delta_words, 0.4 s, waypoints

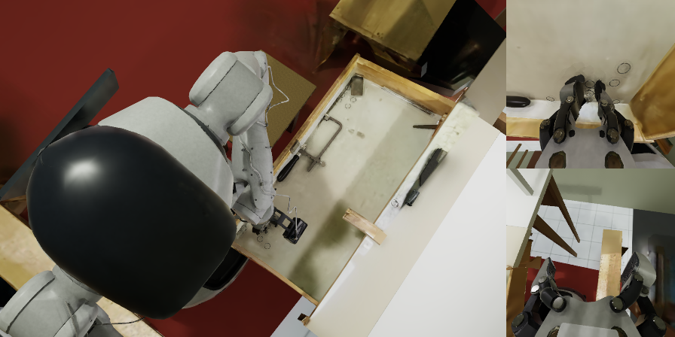R 26 1069 -361, 72 57 -40, -47 -2 -88, 120. L 42 1351 129, 16 97 -16, -54 -5 -84, 17. Camera 1371, 0 98 22, 100 0 0

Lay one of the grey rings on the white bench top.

L left 1 up 3 tipaway 0 close 2
